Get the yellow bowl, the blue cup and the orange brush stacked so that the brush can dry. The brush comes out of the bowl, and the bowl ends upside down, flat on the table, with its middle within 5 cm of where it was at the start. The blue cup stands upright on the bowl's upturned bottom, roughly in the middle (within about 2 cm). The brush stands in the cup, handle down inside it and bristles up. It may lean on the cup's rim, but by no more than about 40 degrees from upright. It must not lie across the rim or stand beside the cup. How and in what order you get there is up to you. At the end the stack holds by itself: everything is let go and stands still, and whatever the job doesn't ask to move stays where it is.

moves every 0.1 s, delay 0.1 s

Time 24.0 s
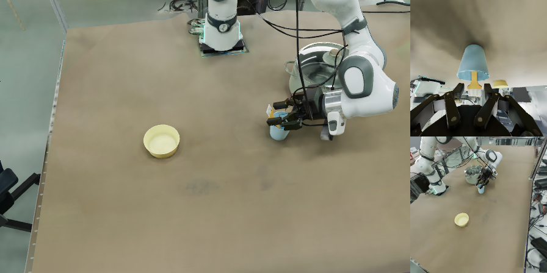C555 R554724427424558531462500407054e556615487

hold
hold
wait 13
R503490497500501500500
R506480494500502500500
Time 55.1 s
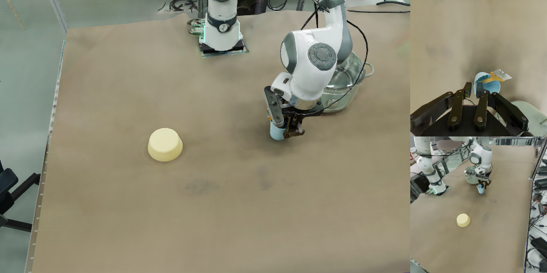C555 R566731414497599512480487597012e547595503

R500499502500500500495
R500499502
R500499502
R500499502
R500499502
R500499502
R500499502
R500499502
R499491502
R498484501
R489471500
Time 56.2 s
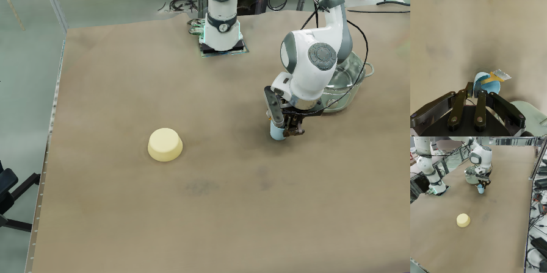C555 R566730414497599512480488597003e547595504

R479461500
R458455498
R443453497
R438461497
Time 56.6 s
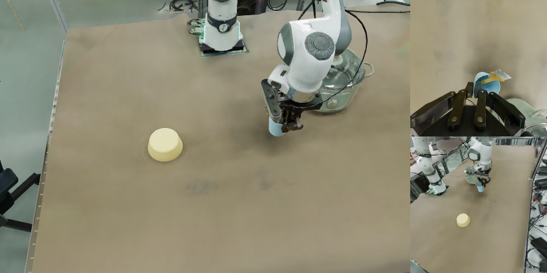C555 R561721413498599511480488597003e542591506

R440470498
R444477499
R460486501
R460489500
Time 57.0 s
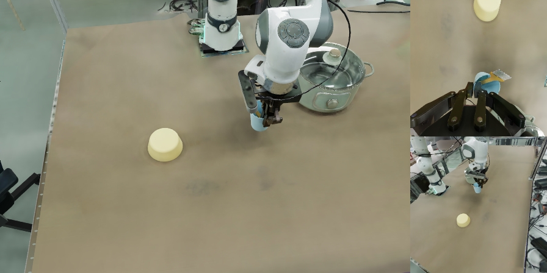C555 R545712411499599511481489597003e535587509

R458490499502499502498
R451489497502499502498
R458490497
R456489496
